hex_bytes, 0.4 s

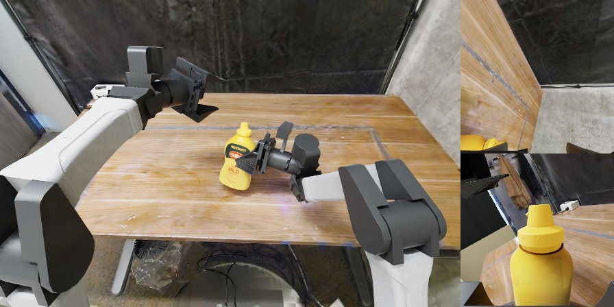R 17 515 461, -90 0 43, 39 42 82, 43. L -35 323 514, 56 34 76, 29 -94 21, 74. Camera 622, -1 72 69, 100 1 0

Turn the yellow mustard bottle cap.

77B6378FF8847B63F1BAB7997A8682A6882A82700D
